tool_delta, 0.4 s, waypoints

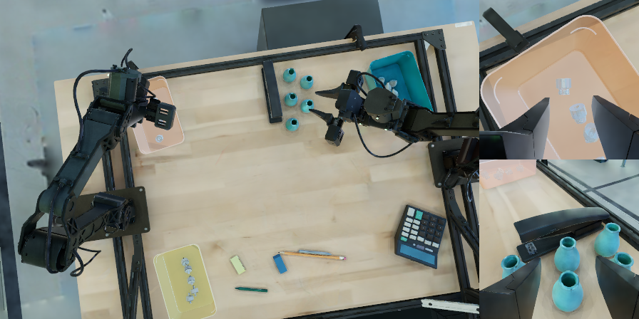R 202 921 207, -82 47 33, 37 0 93, 43. L -245 923 206, 10 91 39, 96 1 -27, 32. Camera 1009, 0 100 6, 100 0 0

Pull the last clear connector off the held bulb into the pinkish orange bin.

R511500481499500500499 L502500478500500500505
